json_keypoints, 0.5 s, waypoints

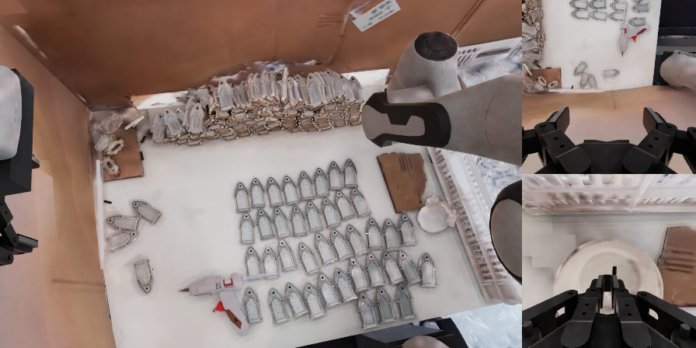R 568 -358 49, 3 -10 -99, -100 0 -3, 8. L 358 274 511, -4 2 -100, -100 0 4, 85. Camera 215 44 901, 31 -6 -95, -19 -98 0
{"right": {"points": [564.9, -345.4, 167.8, 582.3, -357.9, 48.9, 553.9, -357.9, 48.1]}, "left": {"points": [362.6, 271.6, 631.0, 305.5, 273.6, 513.1, 410.4, 273.9, 509.0]}}

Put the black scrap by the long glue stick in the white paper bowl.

{"right": {"points": [567.0, -349.3, 169.2, 591.4, -358.8, 50.4, 551.2, -358.9, 48.9]}, "left": {"points": [362.4, 271.8, 630.9, 305.3, 273.9, 513.1, 410.2, 274.1, 509.0]}}
